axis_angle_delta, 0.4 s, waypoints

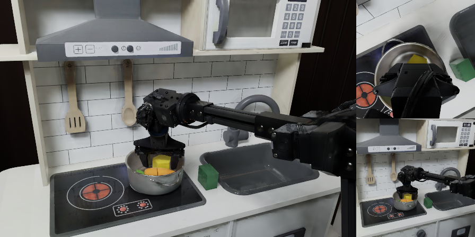R 384 90 43, 31 -19 -93, -49 -87 1, 45. Camera -101 287 351, 83 -40 -38, -42 -91 4

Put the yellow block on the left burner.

position: 0.4 -0.4 -0.8; rotation: 0.81 -0.33 -0.48 0.4; gripper: 0.0
